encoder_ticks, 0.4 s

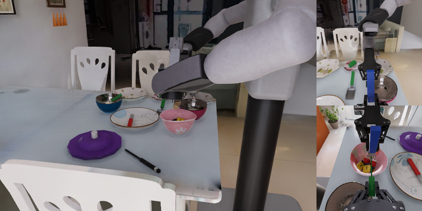R joints 66 62 -102 -106 48 -2 34, 316 -34 114, -1 84 -54, 100 1 0, 13. L joints -53 68 88 -106 -51 -12 -41, 316 50 161, 2 -94 -35, -100 -2 0, 15. Camera 218 936 431, 18 -92 -36, -98 -19 0
2804,2752,883,838,2599,2027,2430,13,1445,2816,3053,843,1463,1906,1581,15

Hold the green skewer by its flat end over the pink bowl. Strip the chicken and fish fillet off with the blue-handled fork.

2808,2813,877,852,2588,1986,2482,0,1445,2817,3053,843,1463,1906,1581,0
